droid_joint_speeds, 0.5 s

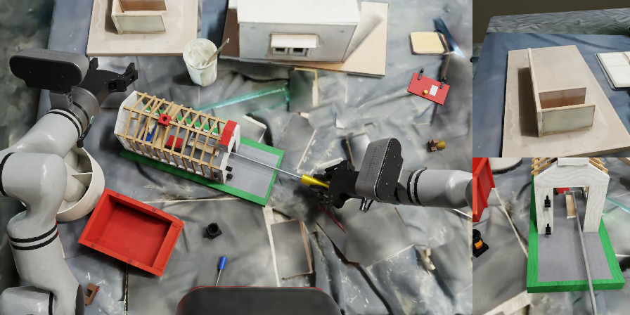R joints 12 96 -89 -94 -105 -79 121, 332 -152 43, 25 62 -74, 93 -37 0, 18. L joints -29 -121 67 108 164 78 -174, 518 235 162, 81 -11 -58, -15 -99 -1, 64. Camera 108 2 853, 32 1 -95, 0 -100 -1

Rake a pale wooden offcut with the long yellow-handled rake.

[-0.04, -0.05, 0.05, 0.06, 0.09, -0.03, -0.13, 1.00, 0.00, 0.00, 0.00, 0.00, 0.00, 0.00, 0.00, 0.00]
